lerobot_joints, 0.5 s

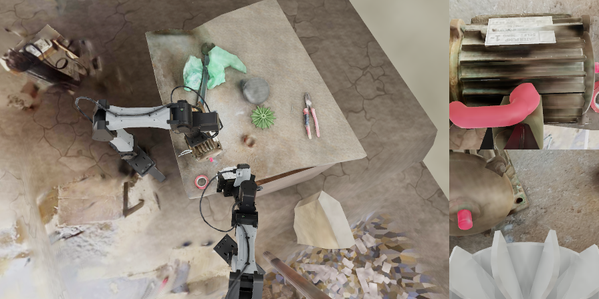R joints 39 67 24 6 -20 6, 213 -61 99, 36 75 -56, 75 -59 -30, 96. L joints -44 89 85 -79 -3 -22, 218 115 184, 12 -4 -99, -37 -93 -1, 0. Camera 35 -193 1334, 18 17 -97, 69 -72 0
{"right_j1.pos": 39.1, "right_j2.pos": 66.8, "right_j3.pos": 23.9, "right_j4.pos": 6.2, "right_j5.pos": -20.4, "right_j6.pos": 6.4, "right_grip.pos": 98, "left_j1.pos": -43.5, "left_j2.pos": 89.2, "left_j3.pos": 85.1, "left_j4.pos": -79.4, "left_j5.pos": -3.2, "left_j6.pos": -21.5, "left_grip.pos": 0}

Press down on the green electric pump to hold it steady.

{"right_j1.pos": 49.8, "right_j2.pos": 76.5, "right_j3.pos": 8.8, "right_j4.pos": 48.0, "right_j5.pos": -16.9, "right_j6.pos": -4.8, "right_grip.pos": 57, "left_j1.pos": -43.4, "left_j2.pos": 87.3, "left_j3.pos": 79.0, "left_j4.pos": -74.9, "left_j5.pos": -3.1, "left_j6.pos": -21.6, "left_grip.pos": 0}
